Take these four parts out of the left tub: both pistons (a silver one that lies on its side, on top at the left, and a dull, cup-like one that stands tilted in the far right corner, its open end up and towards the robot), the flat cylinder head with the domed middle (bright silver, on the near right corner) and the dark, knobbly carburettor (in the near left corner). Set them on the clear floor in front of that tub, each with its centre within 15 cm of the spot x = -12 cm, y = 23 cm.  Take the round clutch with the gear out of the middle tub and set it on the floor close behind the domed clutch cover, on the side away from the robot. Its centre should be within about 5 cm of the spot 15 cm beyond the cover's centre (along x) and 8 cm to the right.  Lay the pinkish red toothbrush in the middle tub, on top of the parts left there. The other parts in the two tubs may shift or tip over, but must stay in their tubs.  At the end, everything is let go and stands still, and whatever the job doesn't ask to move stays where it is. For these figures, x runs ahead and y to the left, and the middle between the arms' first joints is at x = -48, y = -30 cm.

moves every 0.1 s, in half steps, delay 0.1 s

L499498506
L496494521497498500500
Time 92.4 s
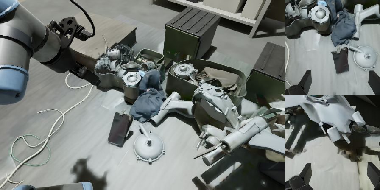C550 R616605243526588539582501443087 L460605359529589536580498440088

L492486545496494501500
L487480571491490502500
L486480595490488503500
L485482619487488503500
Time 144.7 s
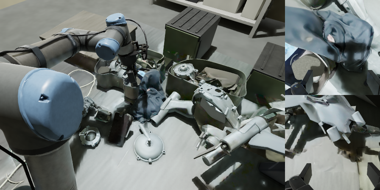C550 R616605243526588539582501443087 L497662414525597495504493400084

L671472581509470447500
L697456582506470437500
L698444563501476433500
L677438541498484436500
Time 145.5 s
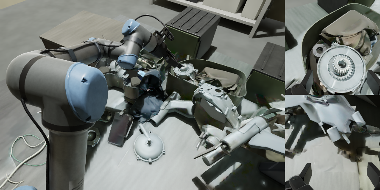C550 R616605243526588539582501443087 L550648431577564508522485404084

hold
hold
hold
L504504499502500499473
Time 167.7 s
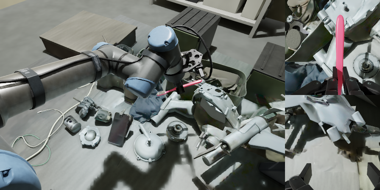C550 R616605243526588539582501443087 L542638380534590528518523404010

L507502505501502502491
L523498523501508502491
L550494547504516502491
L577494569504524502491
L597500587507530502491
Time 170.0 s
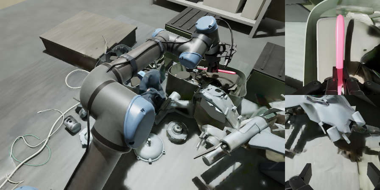C550 R616605243526588539582501443087 L597656426545587518457539419010

L511518504
L511516504
L511516504
L508512504
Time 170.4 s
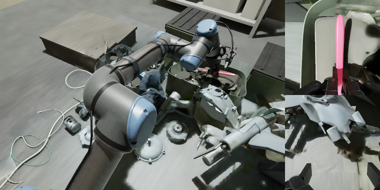C550 R616605243526588539582501443087 L599659427545587518457539419010

L507508502
L504504502500500500514
L503502500500500500514
L500500500500500500514
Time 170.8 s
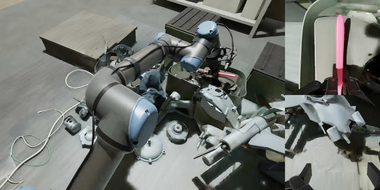C550 R616605243526588539582501443087 L599661427545587518457539419014

L499496498500500500505
L495488497
L489478496
L485468494500500500527
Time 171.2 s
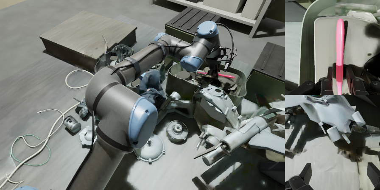C550 R616605243526588539582501443087 L599660427545587518457539419024

L483466495500500500526
L483468495500500500525
L483468495500500500513
L489478499
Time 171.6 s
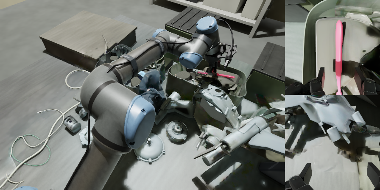C550 R616605243526588539582501443087 L597655426545588518457539419050

L494488499
L498496501
L498496501
L498496501
L498496501
L498496501
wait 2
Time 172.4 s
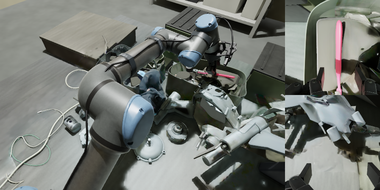C550 R616605243526588539582501443087 L596653426545588518457539419051

L502470503
L504410505
L502352503
L498370497
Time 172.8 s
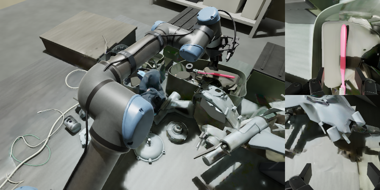C550 R616605243526588539582501443087 L596643426545587518457539419051

L498434497
L499488498
L501504502
L501506502
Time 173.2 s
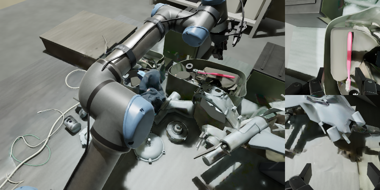C550 R616605243526588539582501443087 L596630425545587518457539419051

L501506502
L500504500
hold
hold
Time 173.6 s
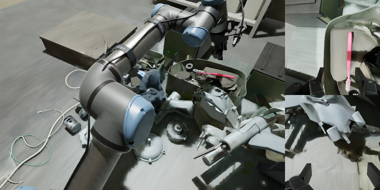C550 R616605243526588539582501443087 L596630426545587518457539419051

hold
hold
hold
hold
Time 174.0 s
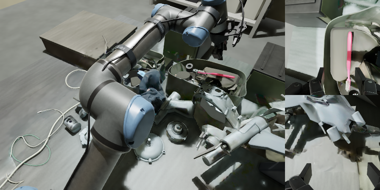C550 R616605243526588539582501443087 L596630426545588518457539419051

hold
hold
hold
hold
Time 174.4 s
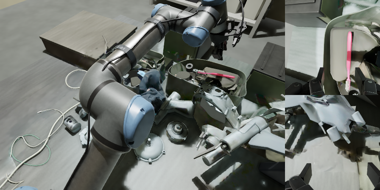C550 R616605243526588539582501443087 L596631426545588518457539419051

hold
hold
hold
hold
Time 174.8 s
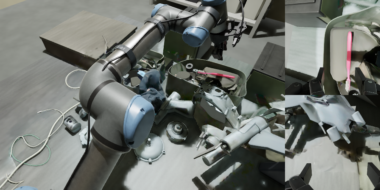C550 R616605243526588539582501443087 L596631426545588518457539419051

done
